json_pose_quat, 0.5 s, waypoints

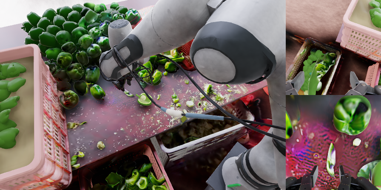R 614 -336 413, 0 1 -100, 13 -99 -1, 46. L 347 447 754, 48 1 -88, -1 -100 -2, 89. Camera 155 -11 1138, 41 -40 -82, -69 -73 1
{"right": {"position": [0.614, -0.336, 0.413], "rotation": [0.003, -0.998, -0.064, 0.000], "gripper": 0.046}, "left": {"position": [0.347, 0.447, 0.754], "rotation": [0.009, -0.968, 0.005, -0.250], "gripper": 0.089}}

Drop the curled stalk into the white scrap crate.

{"right": {"position": [0.616, -0.337, 0.395], "rotation": [0.000, -0.998, -0.055, 0.004]}}
